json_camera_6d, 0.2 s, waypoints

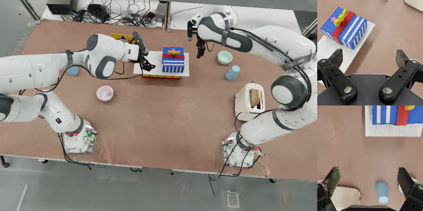R 237 -323 1067, -3 42 91, 4 -91 42, 85. L -41 -240 959, 62 1 79, 44 82 -35, 85. Camera 1190, 2 -40 -92
{"right": {"position": [0.237, -0.323, 1.067], "rotation": [-0.999, -0.053, -0.010, 0.044, -0.906, 0.422], "gripper": 0.085}, "left": {"position": [-0.041, -0.240, 0.959], "rotation": [0.650, -0.565, -0.508, 0.441, 0.825, -0.353], "gripper": 0.085}}

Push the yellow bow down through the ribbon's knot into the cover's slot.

{"done": true}
